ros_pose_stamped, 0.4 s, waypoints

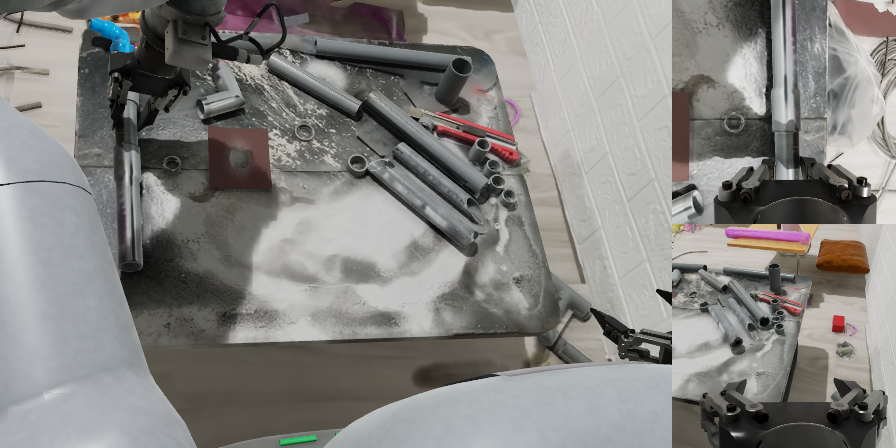R 290 -343 105, 77 20 -60, 23 -97 -2, 97. L 569 218 26, -2 26 -96, -3 96 26, 26. Camera -6 209 841, 46 -25 -85, -12 -97 22
right_pose: {position: {x: 0.2903, y: -0.3431, z: 0.1045}, orientation: {x: -0.889, y: -0.100, z: -0.443, w: 0.063}}
right_gripper: {position: 0.0966}
left_pose: {position: {x: 0.5694, y: 0.2177, z: 0.0263}, orientation: {x: 0.014, y: -0.991, z: -0.132, w: 0.010}}
left_gripper: {position: 0.0263}

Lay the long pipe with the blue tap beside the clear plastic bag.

left_pose: {position: {x: 0.5694, y: 0.2166, z: 0.0202}, orientation: {x: 0.015, y: -0.991, z: -0.133, w: 0.010}}
left_gripper: {position: 0.0161}
